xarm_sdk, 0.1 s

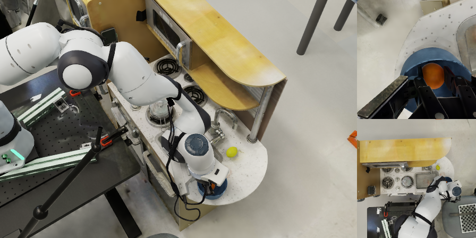R 542 -408 111, 15 -4 -99, 32 95 1, 37. Camera 191 -794 1363, 28 46 -84, 86 -51 0
arm.set_servo_cartesian([542.3, -408.1, 110.7, 179.2, 9.0, 161.4])
arm.set_gripper_position(350)

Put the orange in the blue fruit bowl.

arm.set_servo_cartesian([544.8, -410.5, 106.5, 179.8, 9.2, 161.9])
arm.set_gripper_position(0)
